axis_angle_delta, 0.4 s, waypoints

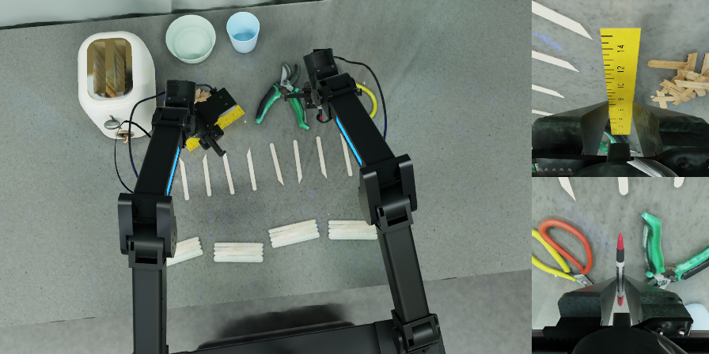R 566 -175 60, 33 -4 -94, 11 99 0, 9. L 529 85 54, 20 -37 -91, 88 47 1, 25. Camera 105 26 1317, 22 -4 -97, -15 -99 0

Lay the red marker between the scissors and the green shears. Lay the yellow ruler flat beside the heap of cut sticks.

right position: 2.2 -0.1 -1.8; rotation: 0.03 -0.04 1.00 7.6; gripper: 0.0
left position: 1.0 -0.3 -1.8; rotation: -0.40 0.07 0.91 0.9; gripper: 0.0
